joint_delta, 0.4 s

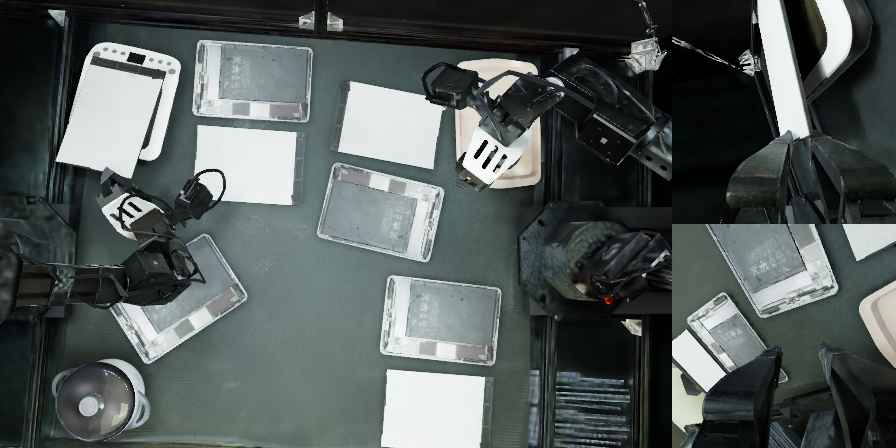R joints -47 -13 35 22 74 -14, 125 -243 153, -29 19 -94, 73 -60 -35, 26. L joints -7 23 44 45 84 -72, 136 305 65, 78 52 -36, -30 -19 -93, 6. Camera 6 -12 840, 7 -6 -100, 0 -100 6

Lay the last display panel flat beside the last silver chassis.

R476612443660510399501 L431554464509630475494
